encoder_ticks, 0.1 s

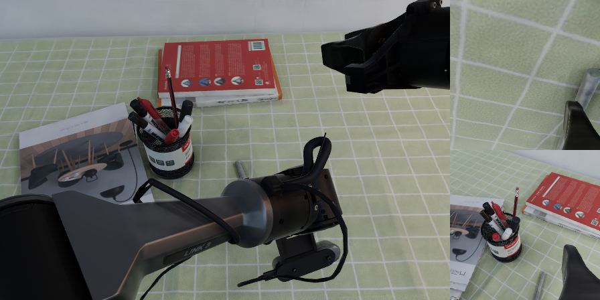R joints 27 69 -67 23 30 -22, 328 -72 328, 68 55 -48, 59 -80 -9, 25. L joints -58 118 -84 31 56 86, 306 -7 36, 40 14 -90, -32 95 0, 21. Camera 21 32 558, 62 3 -78, 2 -100 -3
2359,2834,1280,2315,2389,1799,25,1389,3394,1093,2404,2687,3024,21

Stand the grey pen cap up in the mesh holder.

2359,2834,1280,2315,2389,1799,25,1395,3398,1118,2423,2654,3006,21
